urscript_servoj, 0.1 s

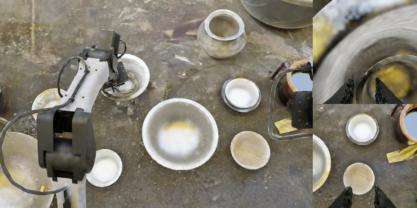R joints -14 77 100 -84 -7 -12, 274 -274 308, 49 0 -87, -1 -100 0, 26. L joints -9 131 108 -51 -3 -28, 504 154 34, 27 0 -96, 31 -95 9, 25. Camera 57 34 825, 42 -2 -91, -5 -100 0
servoj([-0.2487, 1.3358, 1.7370, -1.4693, -0.1170, -0.2098]) # right
rq_move(186) # right
servoj([-0.1644, 2.2937, 1.8842, -0.8826, -0.0471, -0.4950]) # left
rq_move(187) # left

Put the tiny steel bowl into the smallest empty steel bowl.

servoj([-0.2498, 1.3356, 1.7322, -1.4677, -0.1172, -0.2088]) # right
rq_move(184) # right
servoj([-0.1645, 2.2915, 1.8794, -0.8894, -0.0459, -0.4955]) # left
rq_move(197) # left
